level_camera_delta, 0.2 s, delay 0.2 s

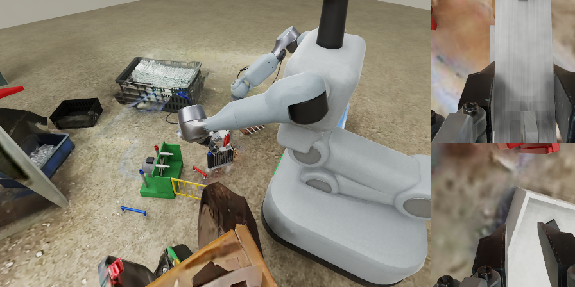R 77 988 1097, -20 98 -9, -98 -19 3, 21. L 24 982 900, 53 82 21, 37 0 -93, 29. Camera 1090, 0 71 70, 100 0 0

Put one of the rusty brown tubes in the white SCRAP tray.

R519501488489512505499 L500500500500500500471
